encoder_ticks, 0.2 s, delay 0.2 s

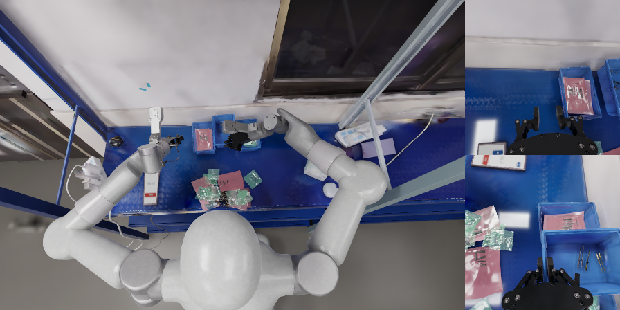R joints 95 34 -112 -76 62 8 47, 498 -5 115, 4 71 -71, 99 5 10, 8. L joints -66 60 64 -114 -130 31 64, 509 213 164, 64 -10 -76, 2 -99 14, 28. Camera 37 -11 1163, 36 -1 -93, -3 -100 0
3130,2433,775,1186,2752,2139,2583,8,1295,2731,2781,754,569,2396,2780,28

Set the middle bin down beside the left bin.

3134,2374,801,1146,2785,2209,2506,0,1266,2708,2819,758,566,2371,2789,28
